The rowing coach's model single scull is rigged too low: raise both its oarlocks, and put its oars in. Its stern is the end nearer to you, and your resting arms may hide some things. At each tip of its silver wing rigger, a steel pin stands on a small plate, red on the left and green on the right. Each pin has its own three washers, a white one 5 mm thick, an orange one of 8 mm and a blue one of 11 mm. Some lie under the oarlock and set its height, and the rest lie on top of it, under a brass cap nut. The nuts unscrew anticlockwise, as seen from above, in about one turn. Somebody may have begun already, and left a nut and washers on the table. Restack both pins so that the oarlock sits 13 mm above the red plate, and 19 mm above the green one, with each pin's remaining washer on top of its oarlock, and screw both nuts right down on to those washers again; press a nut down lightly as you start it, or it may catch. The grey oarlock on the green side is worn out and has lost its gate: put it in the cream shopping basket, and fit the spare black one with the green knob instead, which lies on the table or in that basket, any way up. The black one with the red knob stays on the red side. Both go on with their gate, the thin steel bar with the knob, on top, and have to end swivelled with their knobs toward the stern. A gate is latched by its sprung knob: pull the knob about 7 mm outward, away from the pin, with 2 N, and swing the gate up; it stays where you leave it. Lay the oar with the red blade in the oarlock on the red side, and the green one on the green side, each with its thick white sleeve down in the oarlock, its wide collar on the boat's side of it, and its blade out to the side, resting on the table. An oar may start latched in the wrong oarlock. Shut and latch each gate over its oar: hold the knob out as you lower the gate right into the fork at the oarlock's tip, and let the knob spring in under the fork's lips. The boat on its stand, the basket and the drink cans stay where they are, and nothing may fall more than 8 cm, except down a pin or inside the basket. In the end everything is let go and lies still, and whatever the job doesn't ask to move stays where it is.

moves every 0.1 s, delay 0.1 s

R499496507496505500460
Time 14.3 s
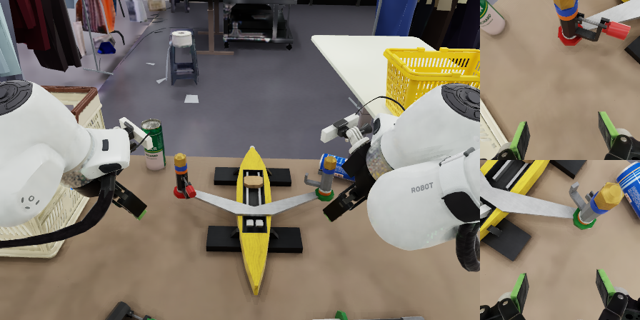C535 R553626388481587545580486559088e599512268 L443629391517588543583511445088e395513273

R499492514492510500460
R498487522489514498460
R497486523488515498465
R497487523487515498475
R497486523487515499485
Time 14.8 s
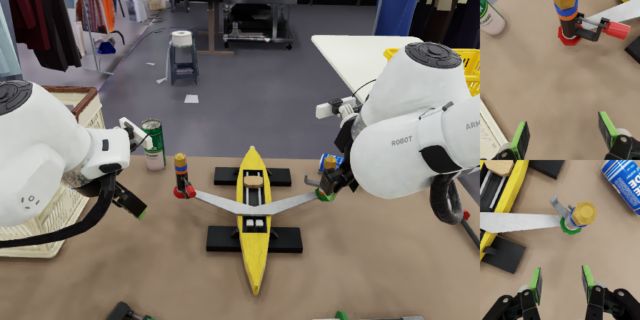C535 R553620396491594532592495540045e595513275 L443629391517588543583511445088e395513273

R498486524487516499495
R497486523487516499500
R497486523487515499500
R497485524487515498500
R497485524488515498500
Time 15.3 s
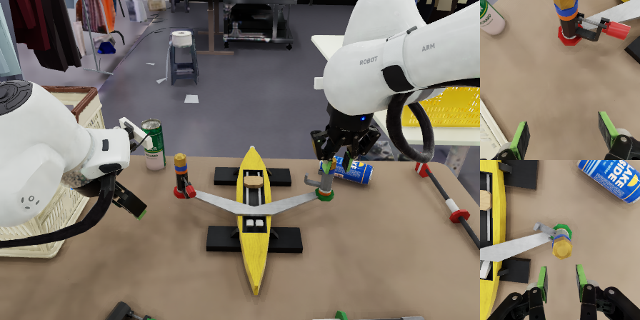C535 R552614407498599510599501512040e592516291 L443629391517588543583511445088e395513273

R497485523487515499500
R499491514492509500500
R499496505497503500500
R499500498
R499499498
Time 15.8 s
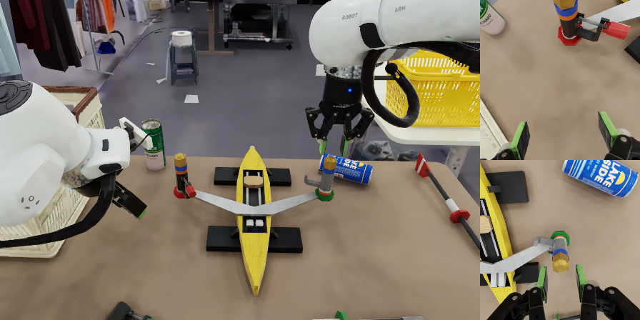C535 R551610413499600499600501498040e591520303 L443629391517588543583511445088e395513273

hold
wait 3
R500506500
R500511500
R500514500
R500510500
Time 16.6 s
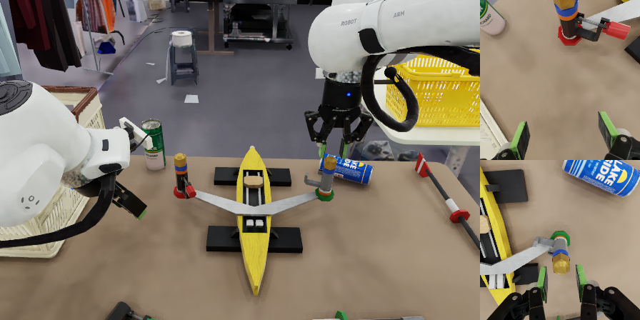C535 R552613413499600499600501498040e591520303 L443629391517588543583511445088e395513273

R500507500501499500500
R500507500
R500508500
R500505500
R500504500
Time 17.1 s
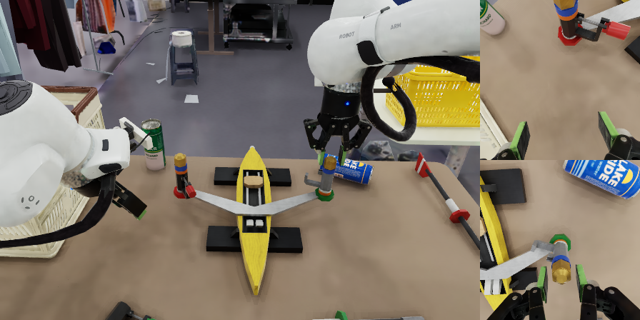C535 R552617413499600500600501499040e590520303 L443629391517588543583511445088e395513273

R500504500
R500503500500500500460
R500501500500500500460
R500500500500500500463
R500500500500500500473
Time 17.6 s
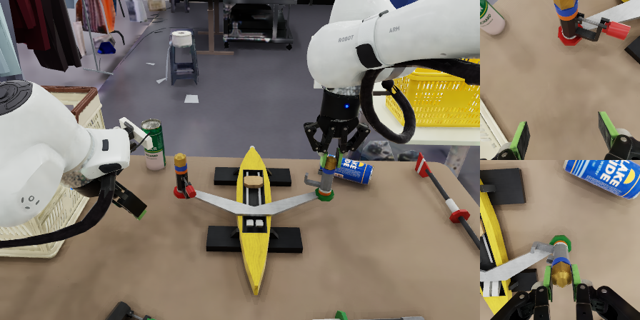C535 R552618413499600500600501499025e590520304 L443629391517588543583511445088e395513273

R500500500500500500476
R500500500500500500476
R500500500500500500476
hold
R500500500500491500490
R500500500500482500490
R500500500500467500490
R500500500500455500490
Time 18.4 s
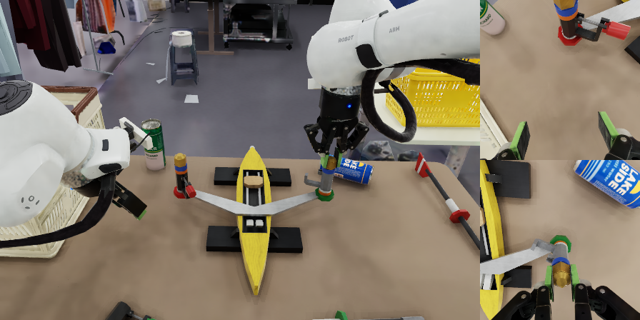C535 R552617414500600500596500527025e590520304 L443629391517588543583511445088e395513273

R500500500500452500490
R499500499500452500490
R499500499500452500490
R499500499499452501490
R499500499499452501490
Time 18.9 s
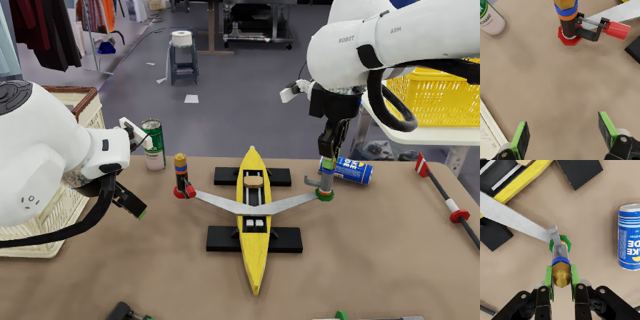C535 R551617414500600500538500593025e591520304 L443629391517588543583511445088e395513273

R499500499499452500490
R499500499499452500490
R500500499499452500490
R500500499499452501490
R500499499499452501490
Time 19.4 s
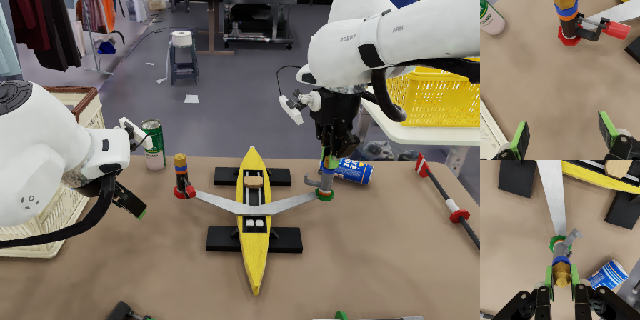C535 R550617414501600500458501591025e592520304 L443629391517588543583511445088e395513273

R500500499499464500490
R500500499500476500490
R499500499500488500490
R500500499499497501490
R500500499499500501514
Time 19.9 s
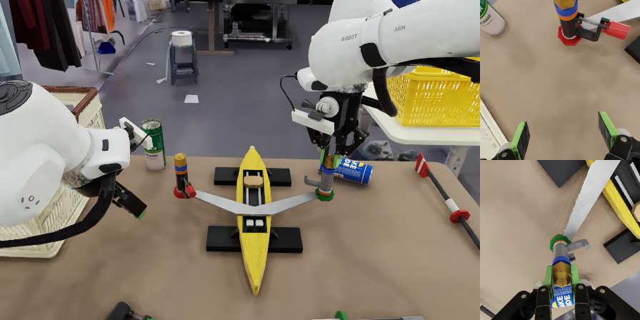C535 R550617414501600500421501561025e592520304 L443629391517588543583511445088e395513273

R499500499500500500513
R499500499500500500513
R500500499500500500506
hold
hold
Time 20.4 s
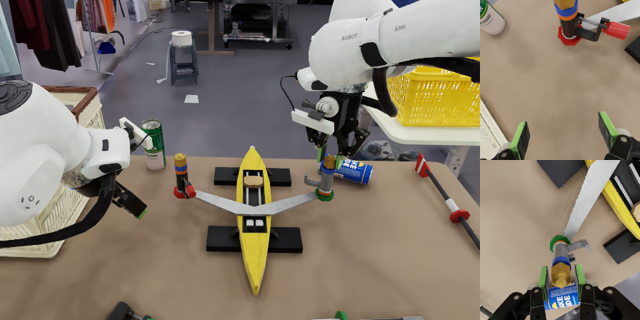C535 R550617414501600500421501561038e592520304 L443629391517588543583511445088e395513273

hold
hold
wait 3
R499500500500509500500
R499500500500518500500
R500500500500534500500
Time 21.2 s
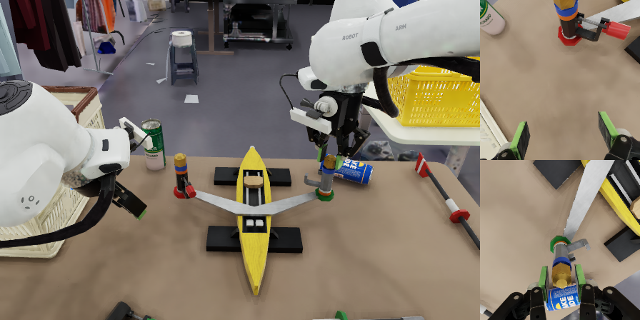C535 R550617413500600499429501571038e592520304 L443629391517588543583511445088e395513273

R500500500500547500500
R500500500500551499500
R499500500500551499500
R500500501500552499500
R500500501500551500500
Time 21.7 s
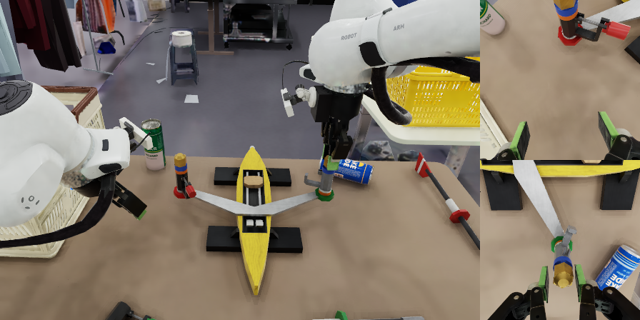C535 R551617414500600499515501599038e592520303 L443629391517588543583511445088e395513273

R499500500500551500500
R499500500501551499500
R500500500501551499500
R500500500500551499500
R500500501500551500500
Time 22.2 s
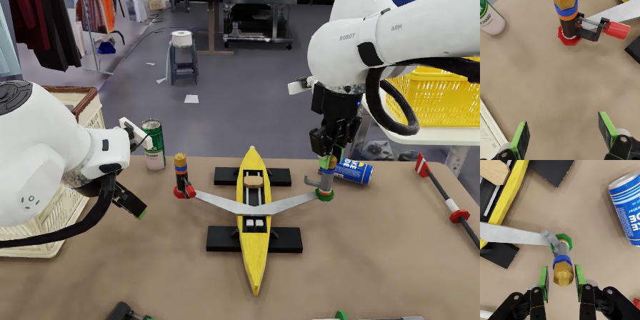C535 R551617413499600500590501544038e591520303 L443629391517588543583511445088e395513273

R499500501500551500500
R499500501500551499500
R500500501500551499500
R500500501500551499500
R499500500500552500500
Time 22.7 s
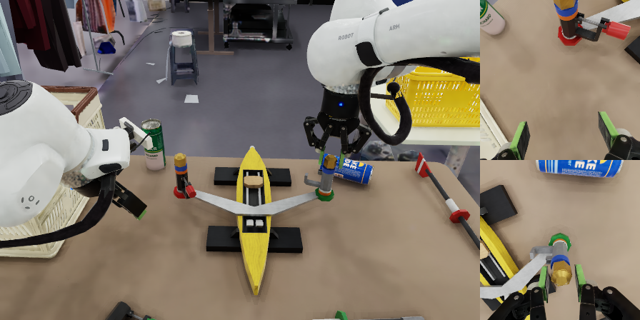C535 R552617412499600500587501451038e590520303 L443629391517588543583511445088e395513273

R499500500500551500500
R499500500500551499500
R500500501500551499500
R499500501500552499500
R499500501500538499500
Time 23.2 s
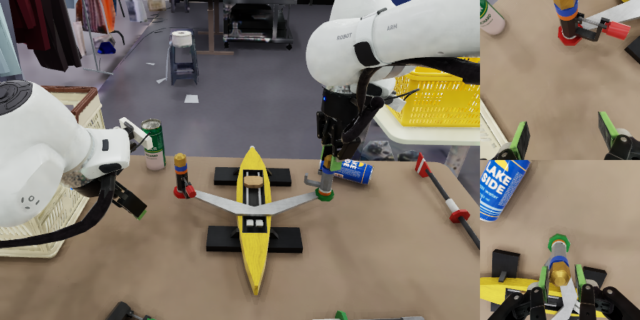C535 R551617412500600501508501400038e589520302 L443629391517588543583511445087e395513273

R499500501500524499500
R500500501500512500500
R501500501500503500500
R500500501500500500463
R500500501500500500463
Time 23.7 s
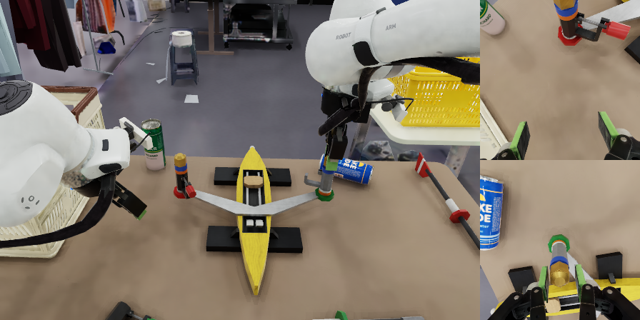C535 R551617412500600501487501401035e588520302 L443629391517588543583511445087e395513273

R500500501500500500465
R500501499500500499475
R499501499500491499476
R499501499500482499476
R500501499499465500490
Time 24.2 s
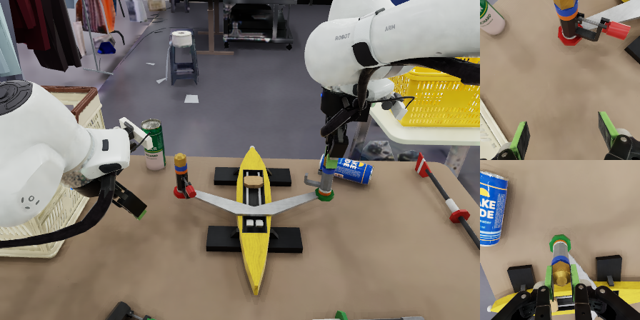C535 R551616412501600501496501400025e588520302 L443629391517588543583511445087e395513273

R500500499499451500490
R500500499499446501490
R500500499499446500490
R499500499499445500490
R499500499499445500490
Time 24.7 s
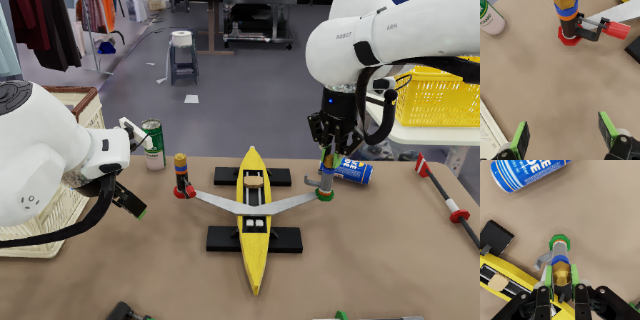C535 R552616412501600501581500442025e589520302 L443629391517588543583511445087e395513273

R499500499499448501490
R499501499499468501490
R499500498500467501490
R500500498500453500490
R500500498500446500490
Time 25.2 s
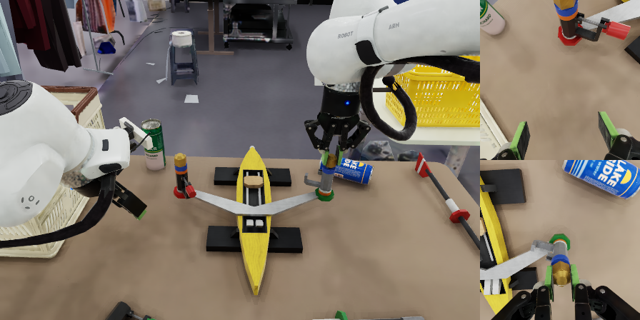C535 R552616413500600501598500519025e590520303 L443629391517588543583511445087e395513273

R500500498499446500490
R500500498499446500490
R500500498499448500490
R500501498499468500490
R500501498499467500490
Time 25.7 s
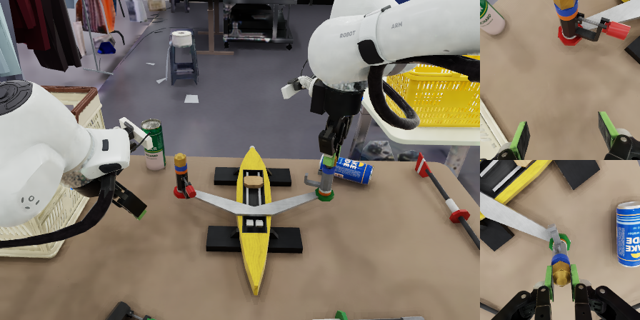C535 R551615414500600500549500587025e591520303 L443629391517588543583511445087e395513273

R500500499499453500490
R500500499499446500490
R500500499499460500490
R500501499499473500490
R500499499499488500490
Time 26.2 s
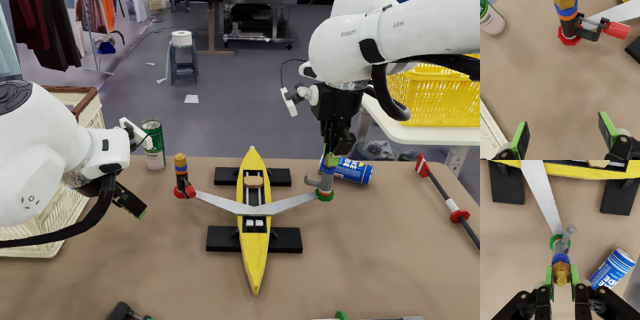C535 R551615414500600500477500597025e591520303 L443629391517588543583511445087e395513273

R500497499
R500497499
R500498499
R500498499
hold
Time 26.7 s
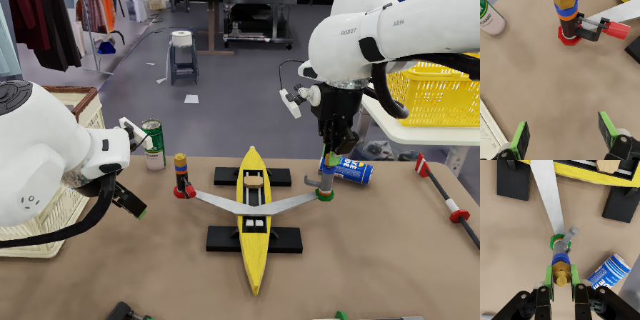C535 R550615414500600499475501597025e591520303 L443629391517588543583511445087e395513273

hold
hold
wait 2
R500490499
R500480499
R503479500500502500490
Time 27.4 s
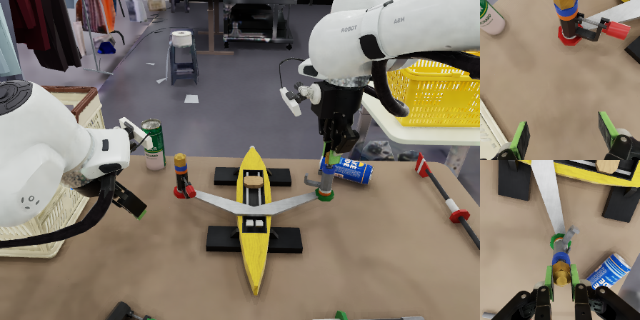C535 R550611413500600498475502597025e591520303 L443629391517588543583511445087e395513273

R506486504501504500490
R514503506501511500490
R519511507501517500490
R522518508501519500490
R522519508501519500490
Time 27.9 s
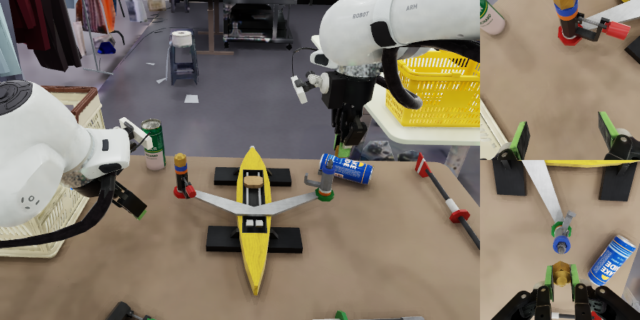C535 R558612414501600498498502600025e593519302 L443629391517588543583511445087e395513273

R520519508502519500490
R520520507502518500490
R518522507502518500490
R517523507501519500490
R515524507501519501490
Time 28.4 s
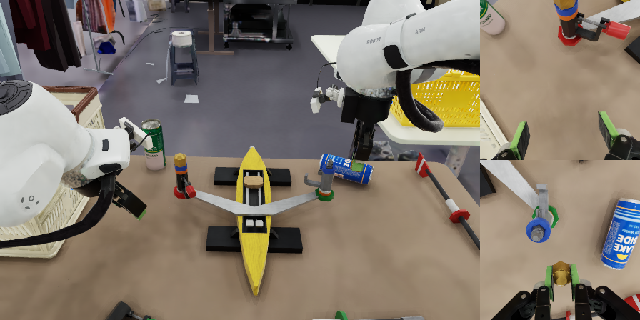C535 R569622416500600498533502595025e594520304 L443629391517588543583511445087e395513273

R513525506501519501490
R512526506502519500490
R511528506501518499490
R510528506501518499490
R508524506501516500490
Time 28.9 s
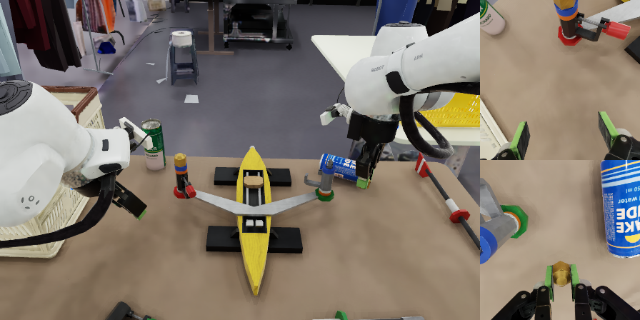C535 R574634417499600498561502580025e595522308 L443629391517588543583511445087e395513273

R505514505502510500490
R502511503502504500490
R501512503502502499490
R502515503
R503512504501501500490
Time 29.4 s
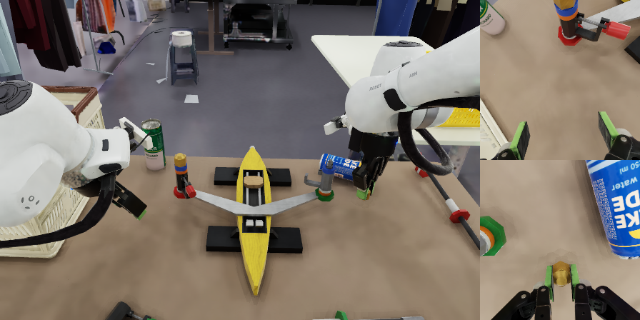C535 R576643417500600498571501571025e594524311 L443629391517588543583511445087e395513273

R502505504
R501504504
R500506504
R500509504
R501507503
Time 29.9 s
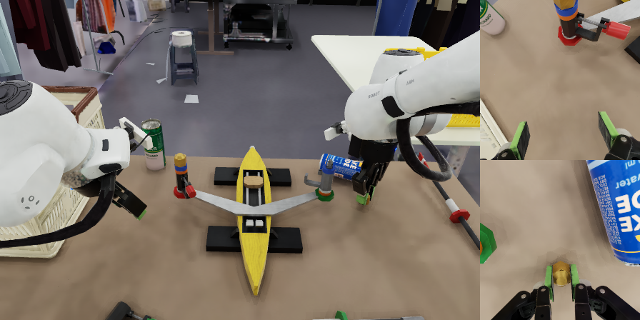C535 R577646417499600498571502570025e594525313 L443629391517588543583511445087e395513273

R501504503
R501503503
R501503503501500500517
R501502503501500500517
R501501504502500500517
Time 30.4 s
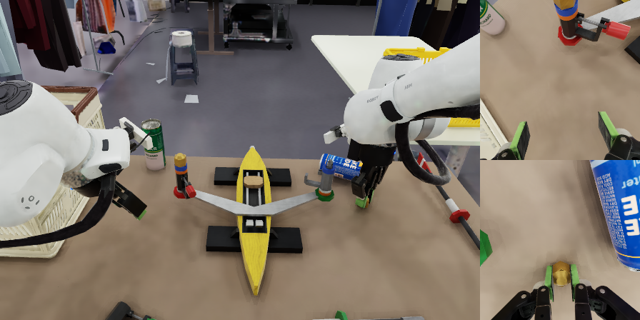C535 R577648417499600498571502570028e594526314 L443629391517588543583511445087e395513273

R501500504502500500510
R501501503
R501501502
hold
hold
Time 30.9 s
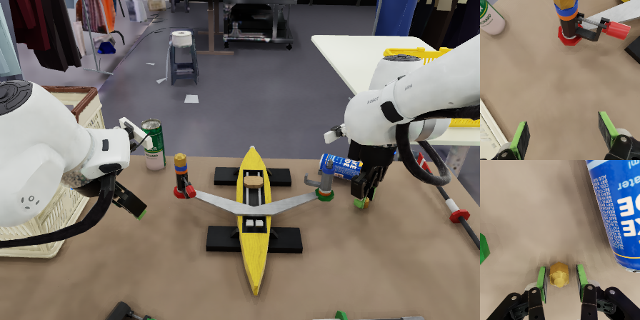C535 R577648418499600499571501570042e594525313 L443629391517588543583511445087e395513273

hold
hold
R500489500
R499478500
R496459499499501499500
R493450497
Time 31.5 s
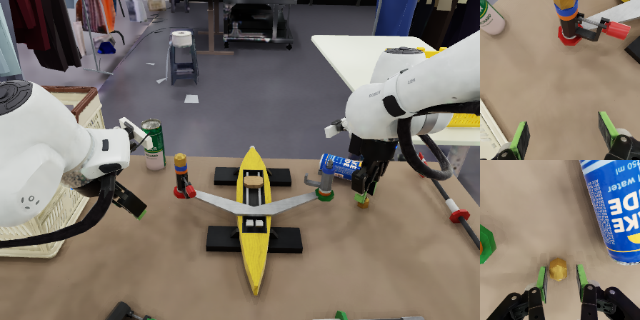C535 R577640418499600500572500570042e594524310 L443629391517588543583511445087e395513273

R489446497499502500500
R489447496500503500500
R488451496499503500500
R486454496499503500500
R484463496
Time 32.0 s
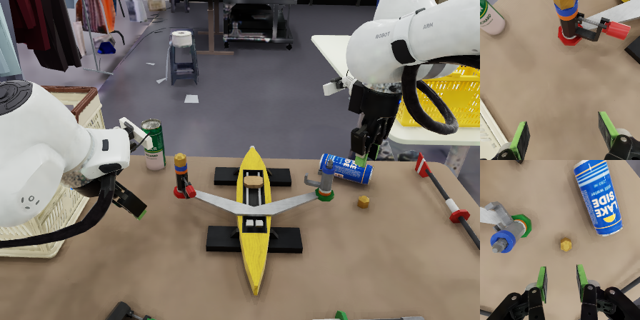C535 R571613417500600500575500567042e594519302 L443629391517588543583511445087e395513273

R482469496500502500500
R475486494
R473497494499502500500
R479505495
R486507498
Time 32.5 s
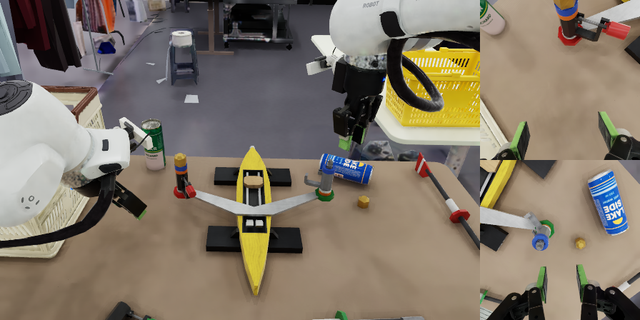C535 R559607415500600499576501565042e592519300 L443629391517588543583511445087e395513273

R489507499500501500500
R488509498
R490507498
R493505499501501500500
R494504499
